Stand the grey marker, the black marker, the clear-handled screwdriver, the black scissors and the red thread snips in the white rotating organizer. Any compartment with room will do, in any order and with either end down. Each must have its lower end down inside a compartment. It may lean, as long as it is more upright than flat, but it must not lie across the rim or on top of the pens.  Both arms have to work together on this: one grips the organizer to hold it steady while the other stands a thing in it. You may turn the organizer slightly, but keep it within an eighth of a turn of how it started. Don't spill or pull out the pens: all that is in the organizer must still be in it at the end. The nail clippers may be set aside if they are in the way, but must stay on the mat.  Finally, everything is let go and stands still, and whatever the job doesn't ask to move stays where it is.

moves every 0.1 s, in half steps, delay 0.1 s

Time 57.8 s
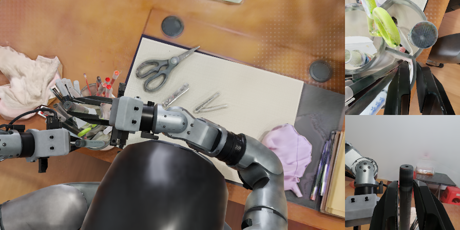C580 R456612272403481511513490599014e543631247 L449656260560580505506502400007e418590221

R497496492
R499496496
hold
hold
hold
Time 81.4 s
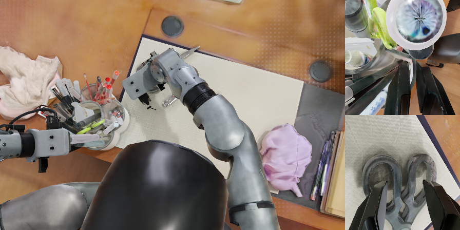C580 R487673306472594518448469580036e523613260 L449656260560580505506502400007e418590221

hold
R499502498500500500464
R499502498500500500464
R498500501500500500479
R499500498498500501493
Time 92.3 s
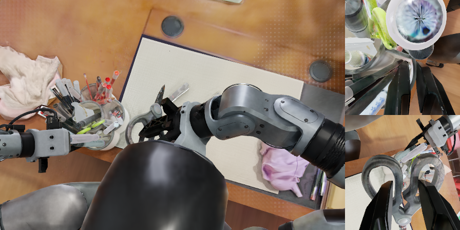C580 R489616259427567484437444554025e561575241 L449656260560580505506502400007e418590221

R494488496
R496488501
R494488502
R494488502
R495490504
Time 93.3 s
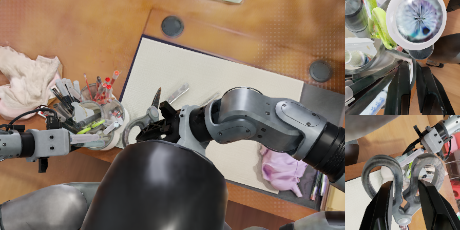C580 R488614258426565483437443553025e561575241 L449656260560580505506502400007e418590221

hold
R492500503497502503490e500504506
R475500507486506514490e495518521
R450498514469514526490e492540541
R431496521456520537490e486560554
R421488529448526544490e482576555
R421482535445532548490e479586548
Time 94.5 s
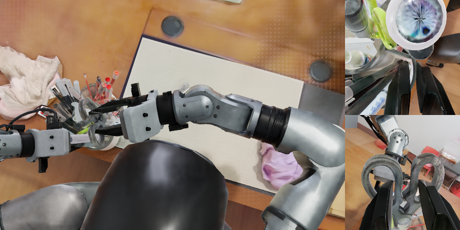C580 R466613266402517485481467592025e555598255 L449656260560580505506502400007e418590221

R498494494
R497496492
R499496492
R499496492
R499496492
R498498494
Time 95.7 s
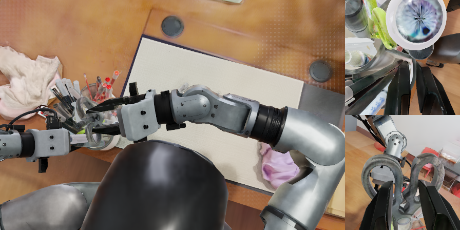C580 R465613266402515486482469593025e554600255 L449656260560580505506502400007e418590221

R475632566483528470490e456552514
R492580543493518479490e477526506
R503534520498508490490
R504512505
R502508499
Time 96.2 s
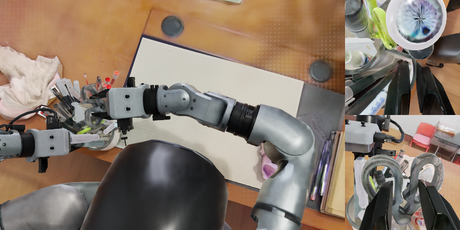C580 R460631276404527498492482598025e547609258 L449656260560580505506502400007e418590221

R501506497
R501506497
R499504498
R500502500
hold
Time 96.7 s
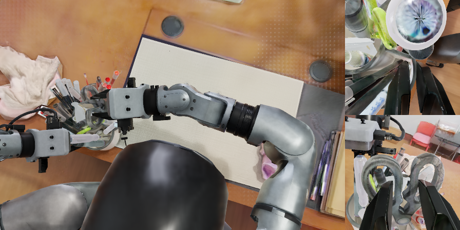C580 R461632276404528498492482598025e547609258 L449656260560580505506502400007e418590221

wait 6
R500500500502500499514
R500500500502500499510
R500500500500500500508
hold
hold
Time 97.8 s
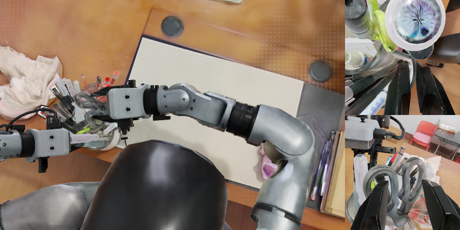C580 R461632276404528498492481598035e547609258 L449656260560580505506502400007e418590221

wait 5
R504500499e504504499
R515498499499496496500e510510492
R530494500496494495500e519520487
R548490508495494491500e527528480
R567492514493496488500e530532472
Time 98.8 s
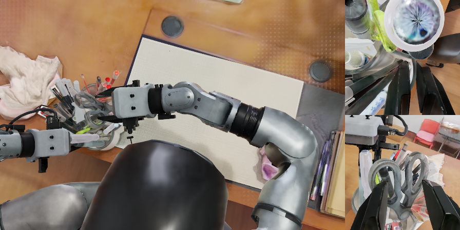C580 R464633276405530494489485598035e549611256 L449656260560580505506502400007e418590221

R583494519488498485500e532534469
R594496519486504484500e532532465
R595496515484508485500e528528466
R583496511485508488500e523520470
R556496507489506493500e515512482
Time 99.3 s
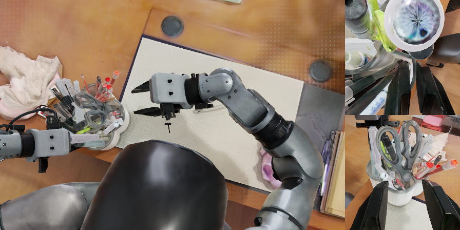C580 R483633278408539491489498599035e556618249 L449656260560580505506502400007e418590221

R527496505495504498500e505504492
R510498503
hold
hold
hold
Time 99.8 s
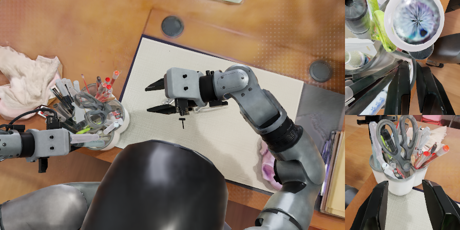C580 R488632279409540491491501600035e557619247 L449656260560580505506502400007e418590221

L500500500500500500509
L500500500500500500509
L500498500500502500506
hold
hold
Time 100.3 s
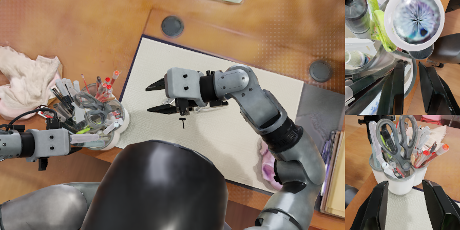C580 R488632279409540491491501600035e557620247 L449656260560580505506502400016e418590221

hold
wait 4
L493494498497498499500e501496497
L471474496497496497500e506486494
L444448493496496495500e511474490
L426426495e515466488
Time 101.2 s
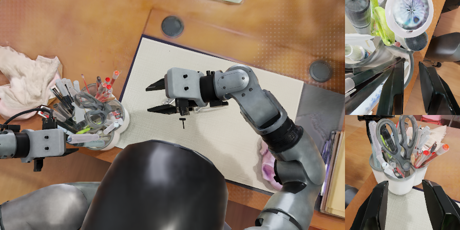C580 R488632279409541491491501600035e557620247 L446653259560580503506500400016e419589221

L427420499506500500500e516466490
L446436503511502502500e512474491
L472464504510500503500e506488494
L489484504
L494494502
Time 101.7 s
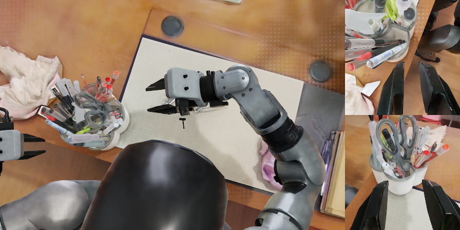C580 R488632279409541491491501600035e557620247 L435641258560580505505502400016e421583219

L496498501
L496498501
L496498501
hold
hold
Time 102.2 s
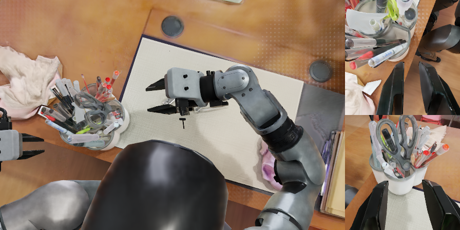C580 R488632279409541491491501600035e557620247 L435641258560580505505503400016e421583219

hold
hold
hold
hold
hold
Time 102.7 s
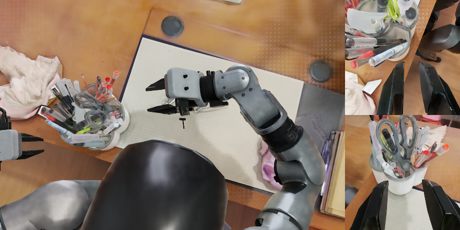C580 R488632279409541491491501600035e557620247 L434641258560580506506503400016e421583219

hold
hold
hold
hold
hold
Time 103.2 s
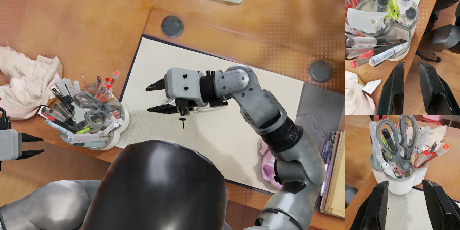C580 R488632279409541491491501600035e557620247 L434641258560580506506503400016e421583219

hold
hold
hold
hold
hold
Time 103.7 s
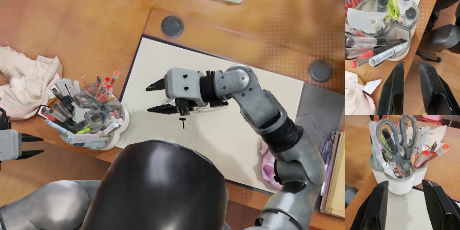C580 R488632279409541492491501600035e557620247 L434641258560580506506503400016e421583219

done
